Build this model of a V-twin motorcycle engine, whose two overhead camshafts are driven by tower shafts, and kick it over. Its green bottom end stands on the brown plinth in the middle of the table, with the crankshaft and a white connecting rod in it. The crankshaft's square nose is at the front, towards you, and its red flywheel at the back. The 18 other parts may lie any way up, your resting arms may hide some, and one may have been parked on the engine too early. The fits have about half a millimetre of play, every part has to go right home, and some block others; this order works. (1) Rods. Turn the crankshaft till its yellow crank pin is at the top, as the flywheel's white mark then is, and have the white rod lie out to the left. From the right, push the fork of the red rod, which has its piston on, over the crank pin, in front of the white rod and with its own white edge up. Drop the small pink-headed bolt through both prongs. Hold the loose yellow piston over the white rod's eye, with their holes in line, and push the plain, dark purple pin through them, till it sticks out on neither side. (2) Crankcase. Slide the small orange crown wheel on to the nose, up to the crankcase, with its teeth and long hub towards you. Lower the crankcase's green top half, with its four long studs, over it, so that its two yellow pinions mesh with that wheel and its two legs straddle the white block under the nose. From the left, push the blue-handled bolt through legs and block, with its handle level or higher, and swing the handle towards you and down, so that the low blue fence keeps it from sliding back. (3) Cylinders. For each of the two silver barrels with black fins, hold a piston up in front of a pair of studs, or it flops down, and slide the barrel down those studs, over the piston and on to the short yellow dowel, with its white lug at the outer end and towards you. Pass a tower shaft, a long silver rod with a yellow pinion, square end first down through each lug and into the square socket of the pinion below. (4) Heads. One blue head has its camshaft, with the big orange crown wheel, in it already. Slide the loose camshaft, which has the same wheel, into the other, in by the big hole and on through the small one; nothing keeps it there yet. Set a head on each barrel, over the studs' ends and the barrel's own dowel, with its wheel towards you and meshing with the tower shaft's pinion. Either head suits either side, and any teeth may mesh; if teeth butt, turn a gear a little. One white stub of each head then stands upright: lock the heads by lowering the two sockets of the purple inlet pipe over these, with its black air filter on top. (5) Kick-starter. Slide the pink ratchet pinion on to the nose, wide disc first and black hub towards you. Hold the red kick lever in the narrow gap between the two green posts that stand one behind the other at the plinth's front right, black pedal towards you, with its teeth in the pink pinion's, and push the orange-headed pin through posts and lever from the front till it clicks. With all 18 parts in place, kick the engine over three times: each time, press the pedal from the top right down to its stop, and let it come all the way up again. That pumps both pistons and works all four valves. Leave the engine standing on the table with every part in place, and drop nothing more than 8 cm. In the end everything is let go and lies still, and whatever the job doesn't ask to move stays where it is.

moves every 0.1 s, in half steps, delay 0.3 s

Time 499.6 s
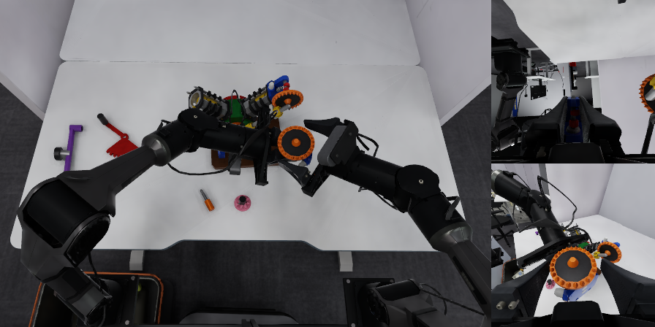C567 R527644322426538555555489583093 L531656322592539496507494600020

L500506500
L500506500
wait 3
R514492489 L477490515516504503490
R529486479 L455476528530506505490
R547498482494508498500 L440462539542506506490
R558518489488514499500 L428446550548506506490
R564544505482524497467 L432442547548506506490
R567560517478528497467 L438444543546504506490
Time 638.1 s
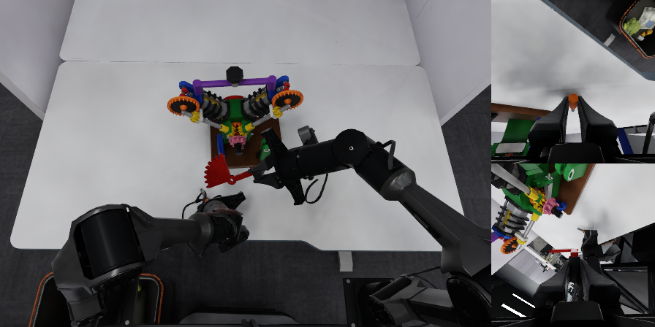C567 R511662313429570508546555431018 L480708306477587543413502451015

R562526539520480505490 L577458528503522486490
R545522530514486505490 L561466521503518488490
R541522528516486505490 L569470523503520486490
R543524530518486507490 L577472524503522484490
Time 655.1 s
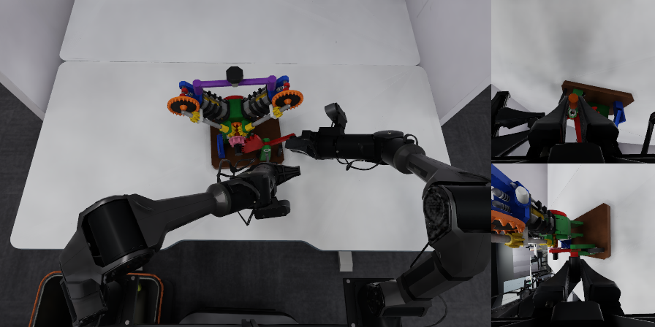C567 R531682339419553527556583506018 L519692325521584549404528494016

L500494500
L500494500
L500494500
L500494500
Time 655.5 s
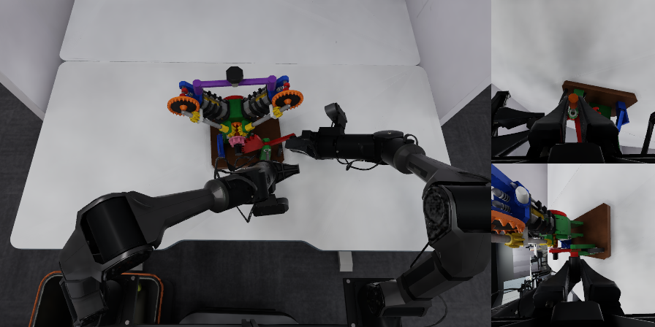C567 R531682339419553527556583506018 L519693326523585548404528496016

L500494500
hold
hold
hold
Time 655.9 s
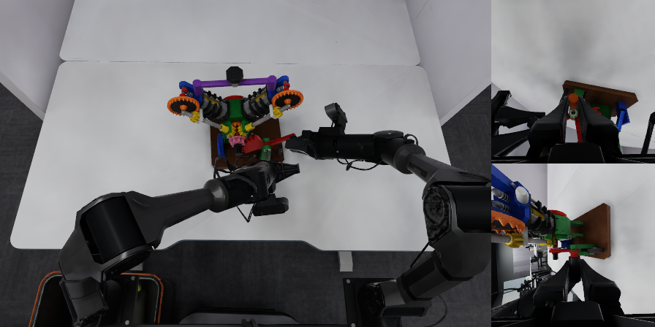C567 R531682339419553527556583506018 L519692326524585548404529496016

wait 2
L498504500
L498504500500498500490
L498504500
L496504500
L496504500
L498504500
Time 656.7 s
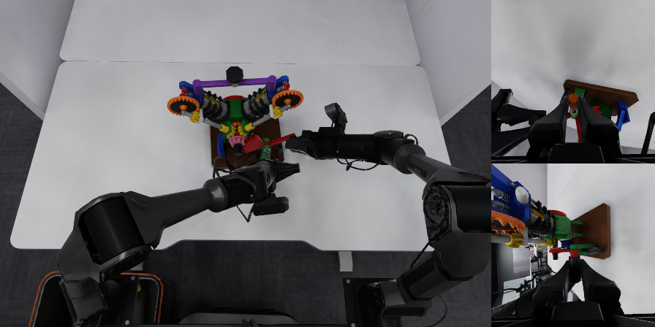C567 R531682339419553527556583506018 L519692326524584548405530496016

hold
hold
hold
L498502502
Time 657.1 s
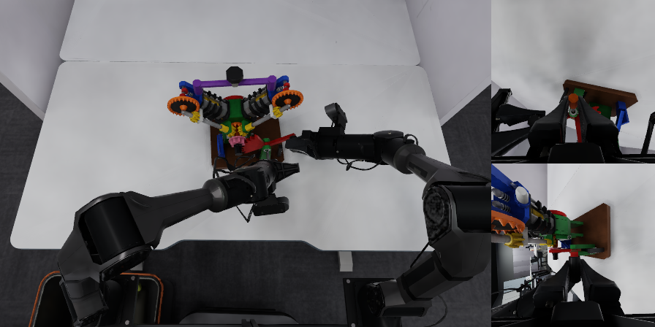C567 R531682339419553527556583506018 L519692326524584548405530495016

L498502504
L498502506
L500502506
L500502506
L500502508
L500502510
L501502512
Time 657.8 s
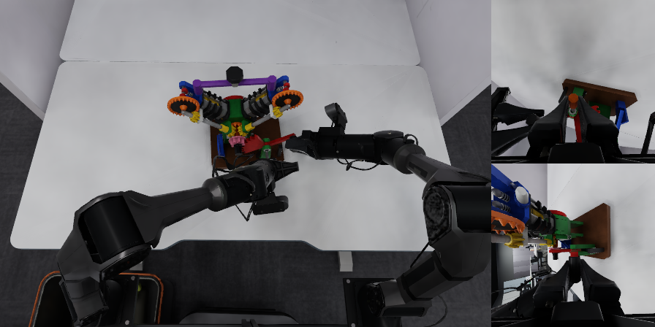C567 R531682339419553527556583506018 L519692326524584548405530495016

L501502512
L501502512
L500502510
L500502508
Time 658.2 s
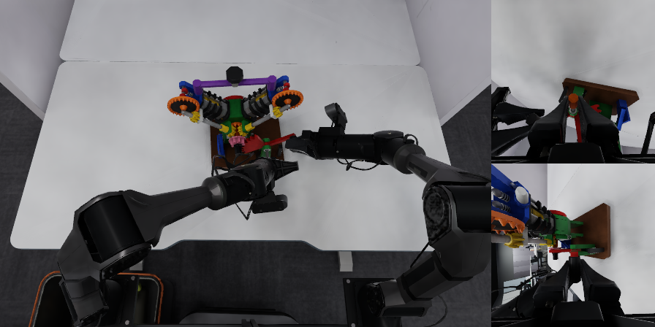C567 R531682339419553527556583506018 L519692328524584549405529496016

L500502508
L500502508
L500502508
L500502510
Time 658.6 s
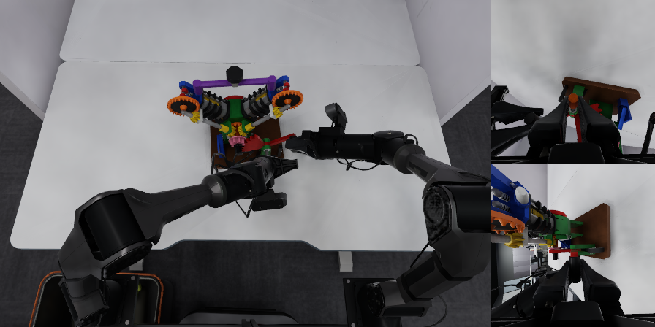C567 R531682339419553527556583506018 L519692329524584549404529496016

L501502512
L501502512
L500502510
L500502510
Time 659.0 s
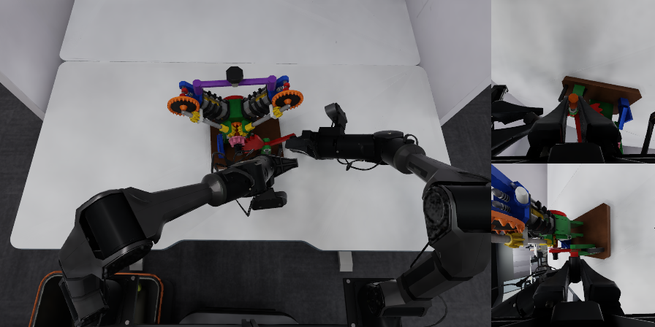C567 R531682339420553527556583506018 L519692330524584549405529496016

L500502510
L500502510
L500502510
L499502514
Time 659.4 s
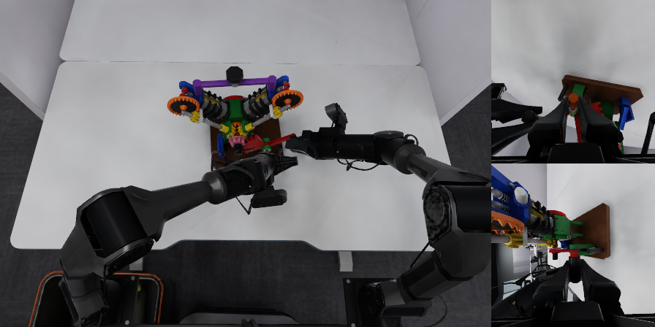C567 R532682339420553527556583506018 L519692331524584549405530496016

L499502518
L499502518
L499502516
L499502518
